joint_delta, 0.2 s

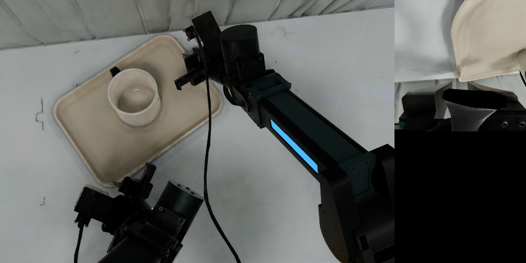R joints 14 156 116 2 -16 -1, 630 -19 34, 63 50 -60, -48 85 20, 26. L joints -37 121 56 -11 -48 -94, 361 154 38, 55 51 -66, -81 51 -27, 28. Camera 260 9 759, 27 -3 -96, -11 -99 0

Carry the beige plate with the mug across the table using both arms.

R501501501499499500501 L501498499499498501499
